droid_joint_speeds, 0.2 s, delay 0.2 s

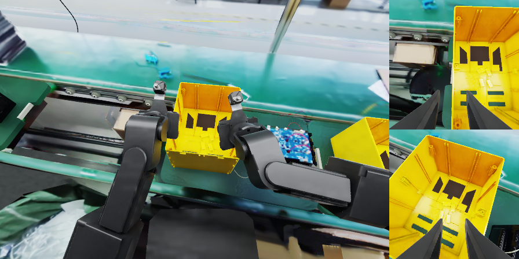R joints -24 27 74 -117 -20 -62 55, 476 -64 225, 70 20 -68, 26 -96 -1, 29. L joints 0 -3 -20 114 -1 13 -75, 493 111 225, 62 -9 -78, -13 -99 1, 36. Torso joints 14. Base. Camera 217 27 667, 48 0 -88, -1 -100 -1

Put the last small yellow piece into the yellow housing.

[0.00, 0.01, 0.00, -0.02, 0.02, -0.01, 0.00, 0.70, -0.02, -0.02, -0.01, 0.01, -0.01, 0.00, -0.01, 0.64, 0.000, 0.000, 0.000, 0.00]
